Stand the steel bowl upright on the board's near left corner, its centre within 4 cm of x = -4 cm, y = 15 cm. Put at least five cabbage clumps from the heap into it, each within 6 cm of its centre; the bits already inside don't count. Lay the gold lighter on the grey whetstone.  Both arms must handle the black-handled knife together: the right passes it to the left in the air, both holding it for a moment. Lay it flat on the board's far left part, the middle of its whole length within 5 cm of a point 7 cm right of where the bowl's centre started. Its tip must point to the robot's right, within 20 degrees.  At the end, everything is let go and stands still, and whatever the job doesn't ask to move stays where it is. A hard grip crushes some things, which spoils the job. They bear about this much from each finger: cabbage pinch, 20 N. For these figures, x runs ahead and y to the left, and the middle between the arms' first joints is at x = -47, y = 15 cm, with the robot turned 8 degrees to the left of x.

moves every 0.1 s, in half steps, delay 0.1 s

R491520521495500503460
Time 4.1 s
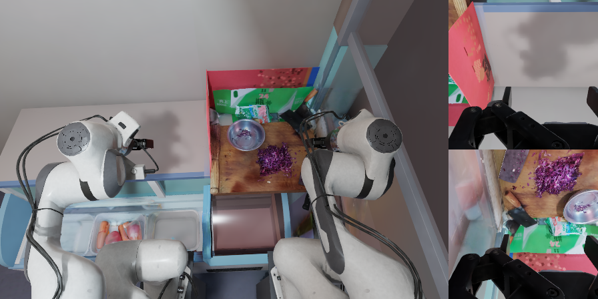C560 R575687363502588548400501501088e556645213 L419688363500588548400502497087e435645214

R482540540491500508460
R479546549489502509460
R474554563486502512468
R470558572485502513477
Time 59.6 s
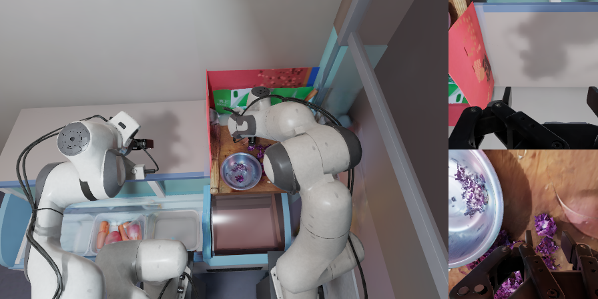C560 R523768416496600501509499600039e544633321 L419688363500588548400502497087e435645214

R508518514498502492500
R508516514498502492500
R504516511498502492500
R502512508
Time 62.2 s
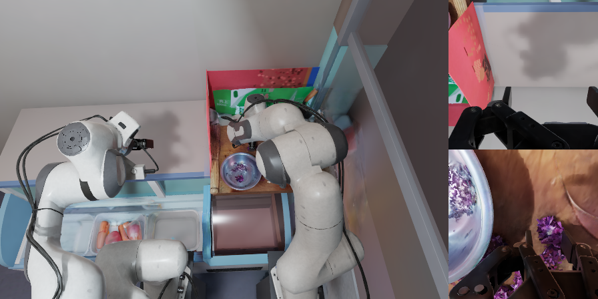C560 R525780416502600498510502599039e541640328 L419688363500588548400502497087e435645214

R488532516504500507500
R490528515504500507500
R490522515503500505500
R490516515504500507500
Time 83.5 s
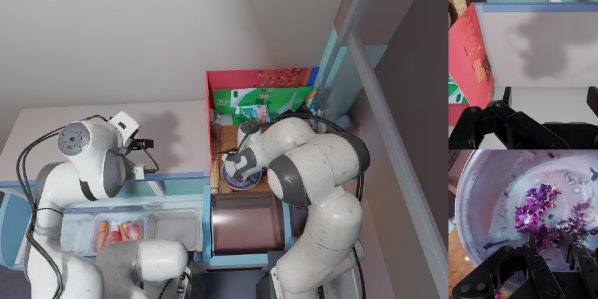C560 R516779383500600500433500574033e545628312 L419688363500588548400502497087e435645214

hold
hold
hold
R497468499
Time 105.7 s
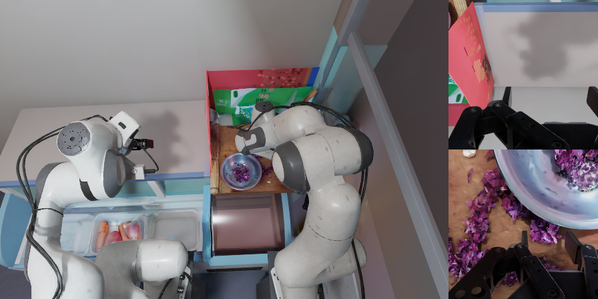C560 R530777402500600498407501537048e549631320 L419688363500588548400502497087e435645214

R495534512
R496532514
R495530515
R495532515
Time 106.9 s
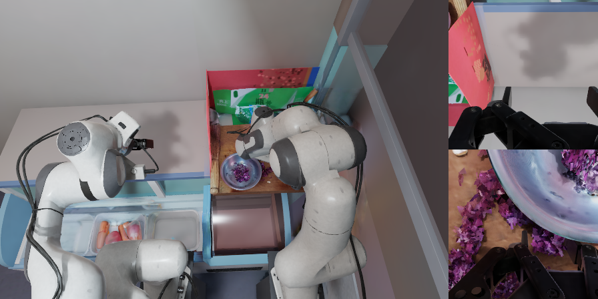C560 R530783402500600499407500537048e548635324 L419688363500588548400502497087e435645214

R496512509
R497508506
R498502504
hold
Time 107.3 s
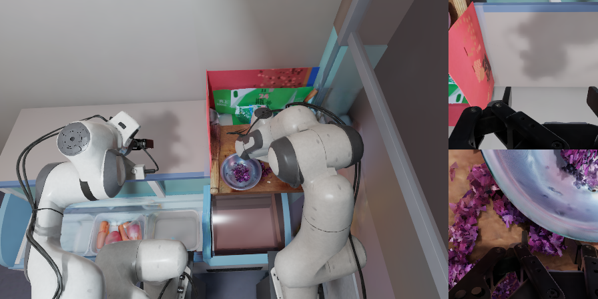C560 R529785404500600500407500537048e548636325 L419688363500588548400502497087e435645214

R499496498
R498496497
R500496496
R500496496
R500496496
R500496496
R500496496
R500496496
R500496496499500498484
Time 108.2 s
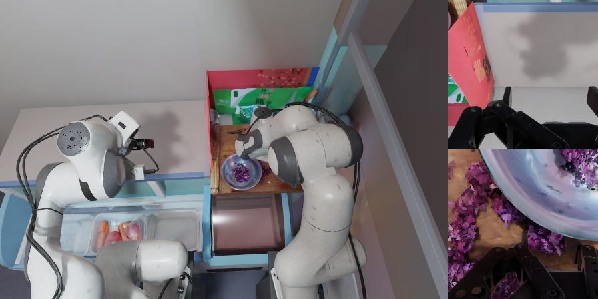C560 R529785404499600500407499537048e548636326 L419688363500588548400502497087e435645214

R500496496499500498484
R501496497499500498487
R500496496
R501498495
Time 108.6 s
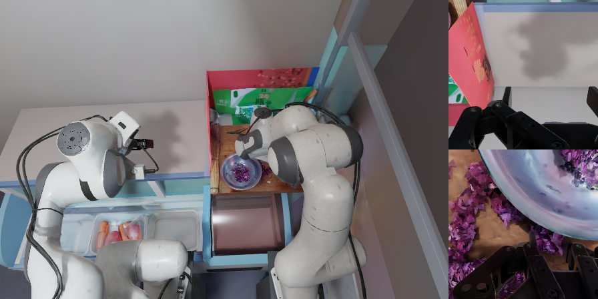C560 R529785405499600500407499537032e548636326 L419688363500588548400502497087e435645214

R501498495
R504500495
R504500495
R503500498
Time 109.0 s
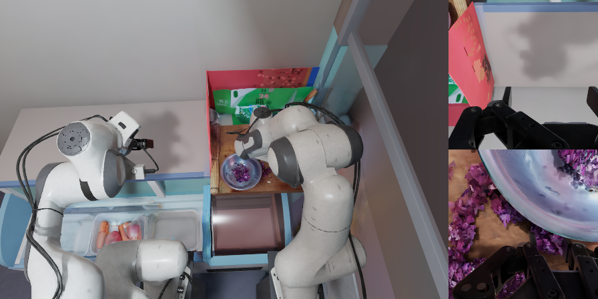C560 R529785404500600500407500537032e548636325 L419688363500588548400502497087e435645214

hold
hold
R500470500500498500500
R499438498500494500500
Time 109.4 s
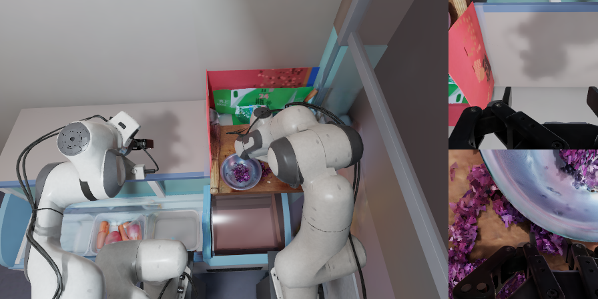C560 R529785404500600500407500537032e548635325 L419688363500588548400502497087e435645214

R495404491501488502500
R489380485501482502500
R474396459501474502500
R460424438501468502500
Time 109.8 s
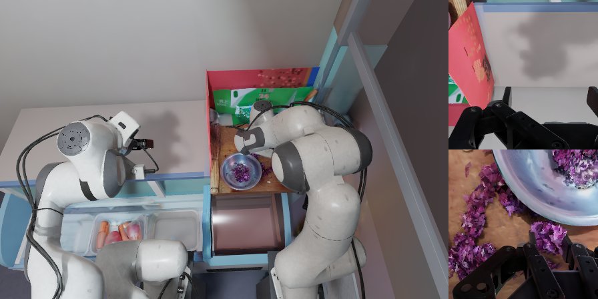C560 R528773404501600500406501534032e549631318 L419688363500588548400502497087e435645214

R452454424501466502500
R447480415499466503500
R449492414499466503500
R449498419501466502500
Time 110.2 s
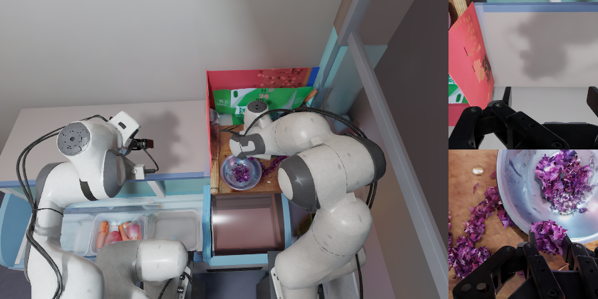C560 R521765393501600499402501521032e550625308 L419688363500588548400502497087e435645214

R453512430504468502500
R458522443504472502500
R465528458505476504500
R473526474505480504500
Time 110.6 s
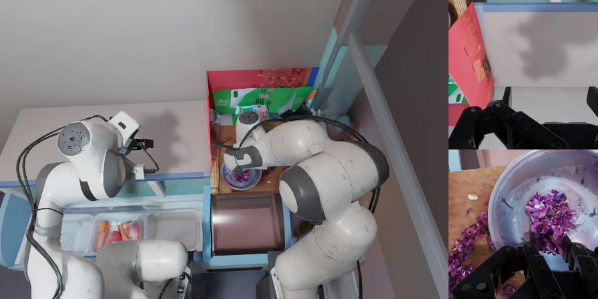C560 R515767381502600498400502508032e549623303 L419688363500588548400502497087e435645214

R483528491505484504500
R488528502505488504500
R490530510505492504500
R489532513505492504500
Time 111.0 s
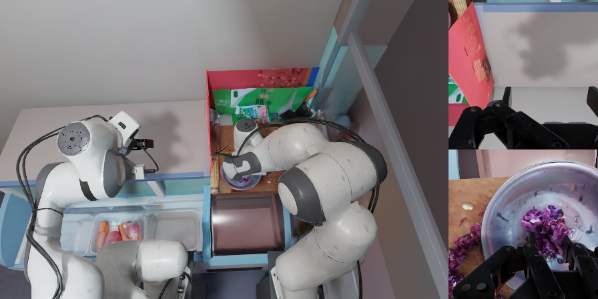C560 R513770377502600498400502503032e548623303 L419688363500588548400502497087e435645214

R487532514503494505500
R488532516503494505500
R488532516502494503500
R488530516502494503500
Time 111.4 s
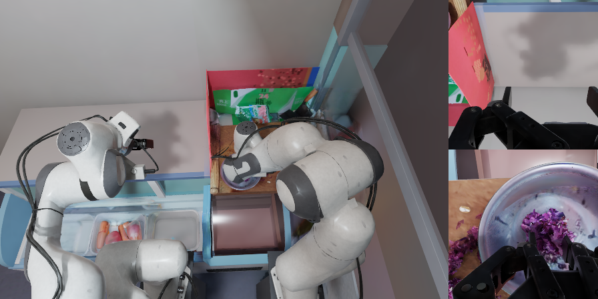C560 R513773376502600499400502502032e548624304 L419688363500588548400502497087e435645214

R489524518505494504500
R488518519505496504500
R488514519505496504500
R489512518502496503500
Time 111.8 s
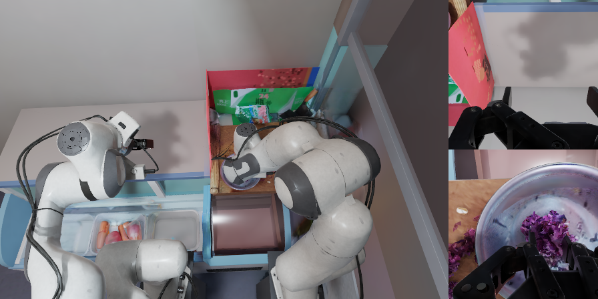C560 R513774376502600499400502502032e547624306 L419688363500588548400502497087e435645214

R489512518502496503500
R489512518502496503500
R489510518502496503500
R492508514
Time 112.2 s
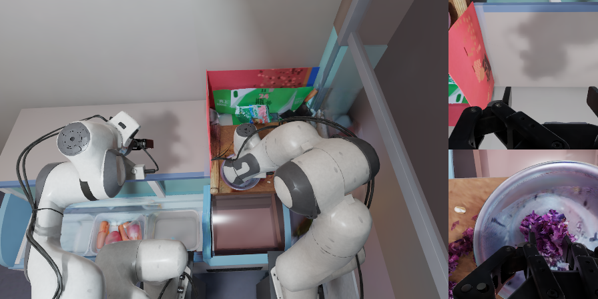C560 R513775377501600499400501501032e547625307 L419688363500588548400502497087e435645214

R494504510
R497502506
hold
hold
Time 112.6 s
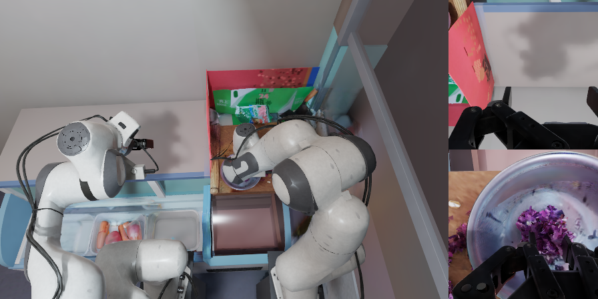C560 R512776379500600500400500499032e546626308 L419688363500588548400502497087e435645214

hold
hold
hold
hold
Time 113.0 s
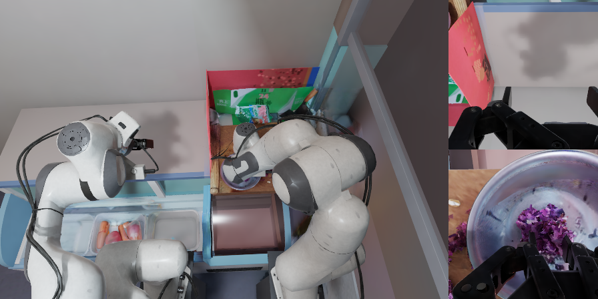C560 R512776379500600500400500499032e547626309 L419688363500588548400502497087e435645214

hold
hold
hold
hold
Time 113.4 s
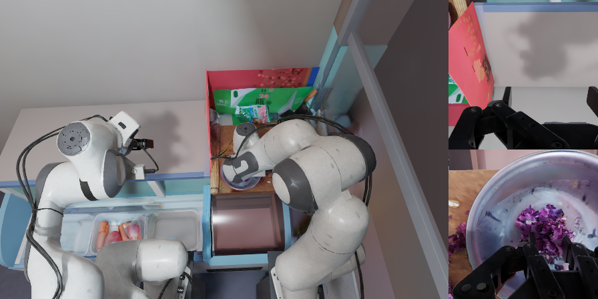C560 R512776379500600500400500500032e547626309 L419688363500588548400502497087e435645214

R501498497500500500511
R501498497500500500511
R501498497500500500508
hold
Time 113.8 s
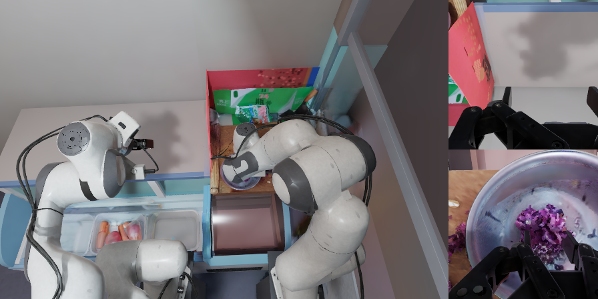C560 R512776379500600500400500500043e547626309 L419688363500588548400502497087e435645214

hold
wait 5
R504464502
R505430509502500499500
R514428536504500500535
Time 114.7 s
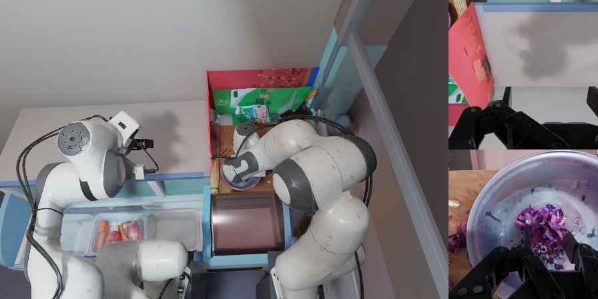C560 R512775379500600500400500500043e547625308 L419688363500588548400502497087e435645214

R523436561509500500535
R530456582509500500531
R527480567505500497522
R528496574505500497514
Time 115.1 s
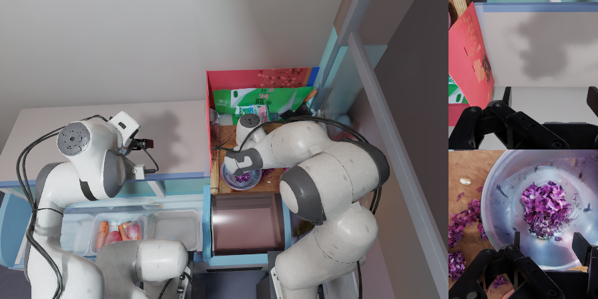C560 R514765386498600505400498500069e550623303 L419688363500588548400502497087e435645214

R527506584505500497505
R530514598507500496500
R525518589506500494500
R527522595509500495500
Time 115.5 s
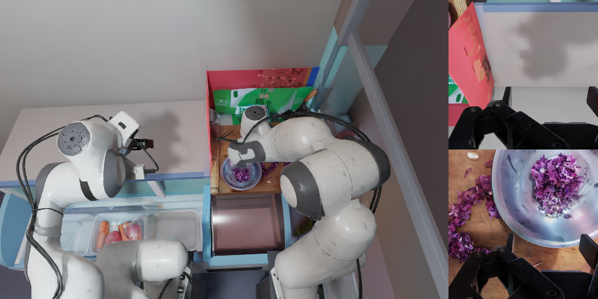C560 R518763395498600508400498501078e550624305 L419688363500588548400502497087e435645214

R526522602509498495500
R529522612511498496500
R525522596509498495500
R527522600510498497500
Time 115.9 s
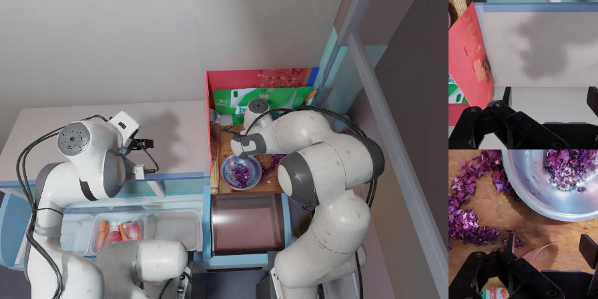C560 R522763406498599512400498502078e550626311 L419688363500588548400502497087e435645214

R527522604511498496500
R530522614513498495500
R527522595510498494500
R526526598509498495500
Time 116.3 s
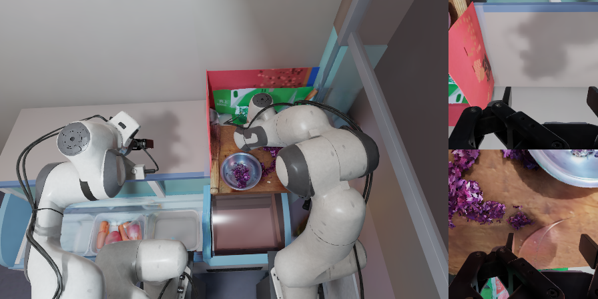C560 R526763418498599517400498502078e550629317 L419688363500588548400502497087e435645214

R526526602511498496500
R530526614511498496500
R526526598510498497500
R524538599509498495500
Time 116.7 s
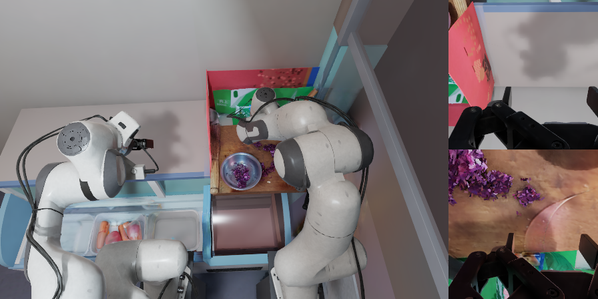C560 R529763429499598522400498502078e551633322 L419688363500588548400502497087e435645214

R520546599507498496500
R517552598507498496500
R515552595505498497500
R513552583504498495500
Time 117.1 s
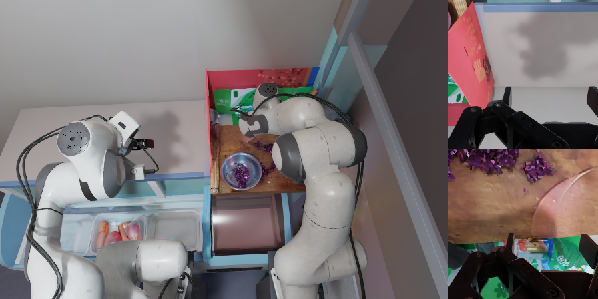C560 R532766440499597524400498502078e551638329 L419688363500588548400502497087e435645214

R508550571
R504546560
R504544551
R505540545
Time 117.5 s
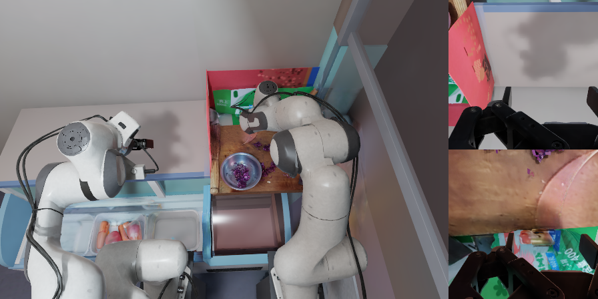C560 R533769447499597526400498502078e551644334 L419688363500588548400502497087e435645214

R507536540
R507536537
R506534535
R504534532
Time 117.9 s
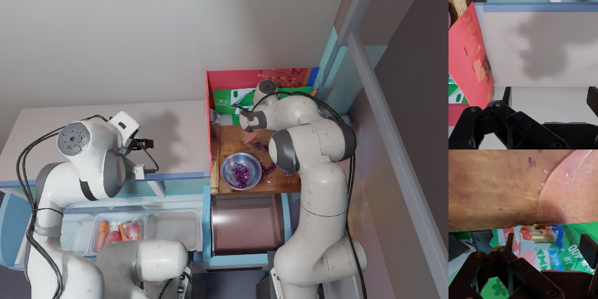C560 R534772451499596526400498502078e551647337 L419688363500588548400502497087e435645214

R503532526
R505530520
R504526516
R503524514
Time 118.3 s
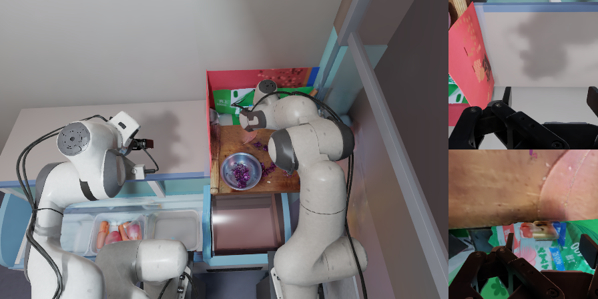C560 R534773453499596527400498502078e551649338 L419688363500588548400502497087e435645214

R504524511
R503524510
R503522510
R503516510
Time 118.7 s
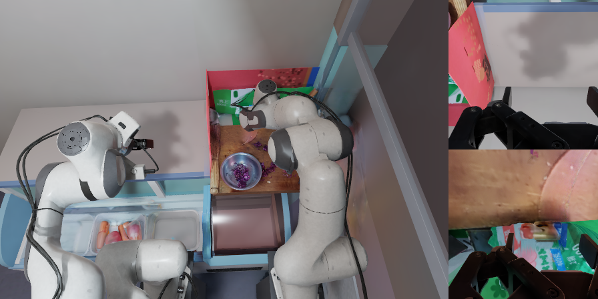C560 R534774453499597526400499502078e551650339 L419688363500588548400502497087e435645214

R502508508
hold
hold
R500496496
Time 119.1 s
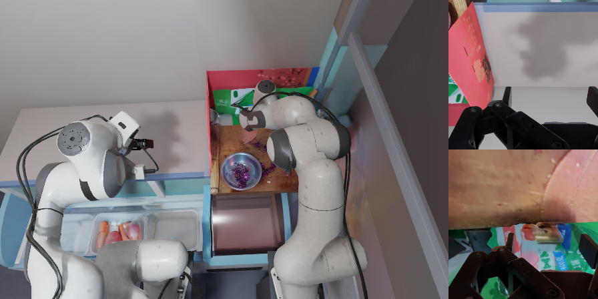C560 R534776455500597526400500501078e550652341 L419688363500588548400502497087e435645214

R500496496
R499496494
R499498494
R499498494
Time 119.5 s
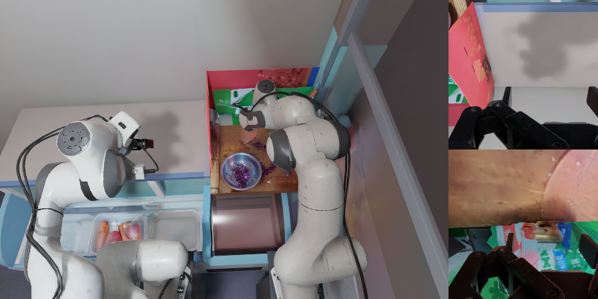C560 R534776455501597526400500501078e550652341 L419688363500588548400502497087e435645214

R501498495
R501498495
R501498495
R501498495
R499498494
R499514498500496500500
R499526503500492500500
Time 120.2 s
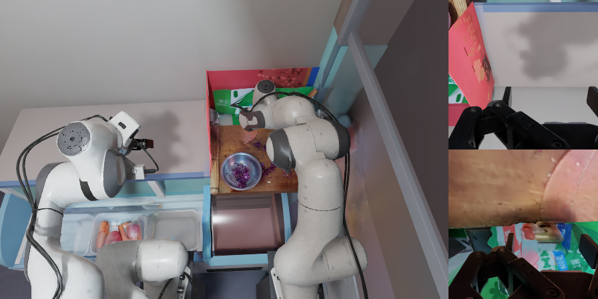C560 R534776455501597526400500501078e550652341 L419688363500588548400502497087e435645214

R499534507501488502500
R498538513501488502500
R498540517502490503500
R496536521504490502500
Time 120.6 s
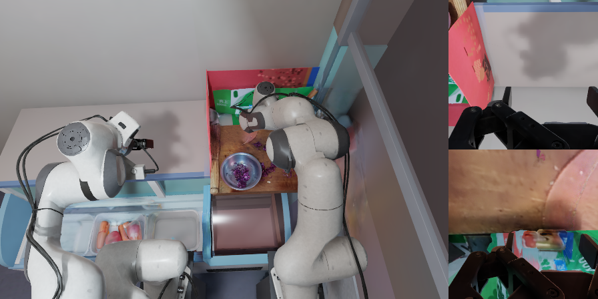C560 R535779453501597524400501500078e550653341 L419688363500588548400502497087e435645214

R496532525505492504500
R495530528505492504500
R494530529505492504500
R495530531505494504500
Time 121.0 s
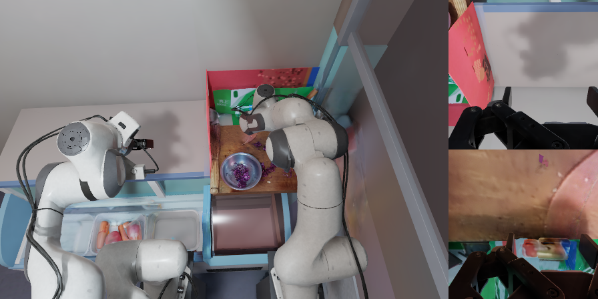C560 R535783453501597523400501499078e550655343 L419688363500588548400502497087e435645214

R494524529506494503500
R494520529506494503500
R495514528506494503500
R494512526505494504500
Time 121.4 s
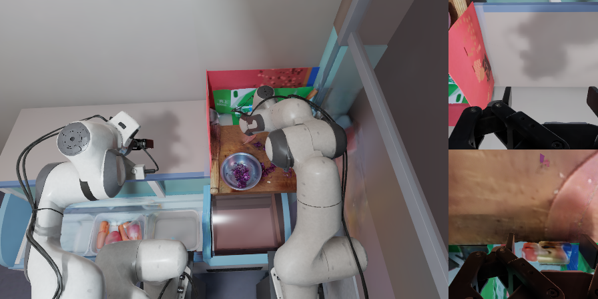C560 R535785453501597524400501498078e550656344 L419688363500588548400502497087e435645214

R496510525505494504500
R496510525504494502500
R497512523504494502500
R498510517
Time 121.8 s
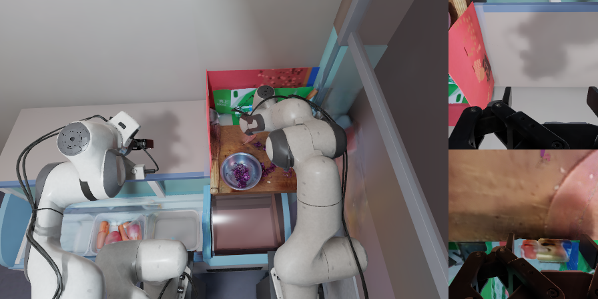C560 R534785455500597525400501497078e550657344 L419688363500588548400502497087e435645214

R496506509
R498502504
hold
R498496497
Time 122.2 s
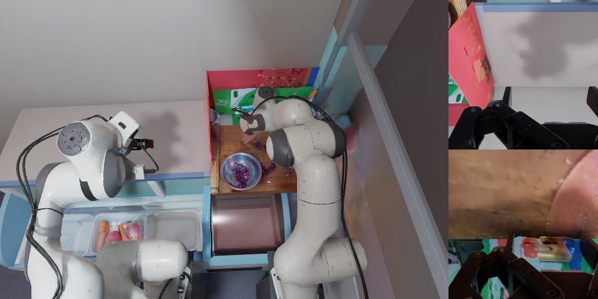C560 R534786457499597526400500495078e551659346 L419688363500588548400502497087e435645214

R500496496
R501498495
R501498495
R501498495
R501498495
R501498495
R501498495
R501498495500502500460
R501498495500502500460
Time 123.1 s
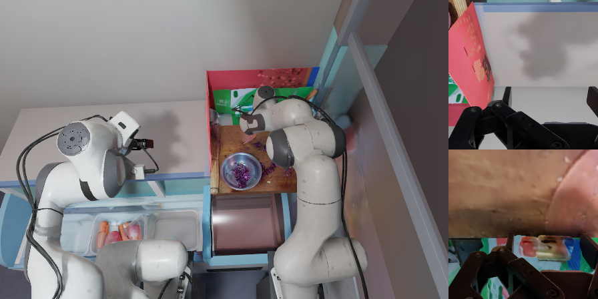C560 R534786457499597526400500495076e551659346 L419688363500588548400502497087e435645214

R501498495500502500460
R501496495500502500460
R501498495500502500460
R501498497500502500460
